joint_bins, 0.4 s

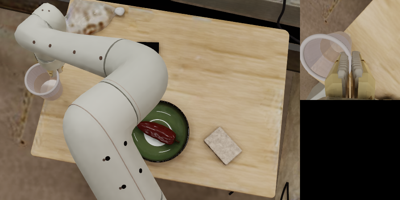R joints 42 46 24 72 -15 61 -157, 578 319 104, -10 10 -99, 70 -70 -14, 12. Camera 237 -45 1233, 26 5 -96, 19 -98 0

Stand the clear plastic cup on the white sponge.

127 121 128 128 131 135 127 13
